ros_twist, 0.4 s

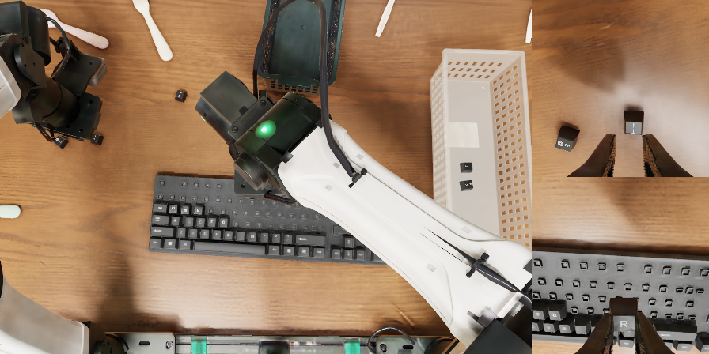R 259 5 105, 5 4 -100, 1 -100 -4, 14. L 358 314 52, 6 2 -100, -25 -97 -4, 19. Camera 133 3 719, 21 2 -98, 1 -100 -2

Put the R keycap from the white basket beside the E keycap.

right_twist: {linear: {x: -0.030, y: 0.163, z: -0.069}, angular: {x: 0.04, y: 0.00, z: -0.09}}
right_gripper: {position: 0.008}
left_twist: {linear: {x: 0.000, y: 0.000, z: -0.001}, angular: {x: -0.01, y: 0.00, z: 0.02}}
left_gripper: {position: 0.018}
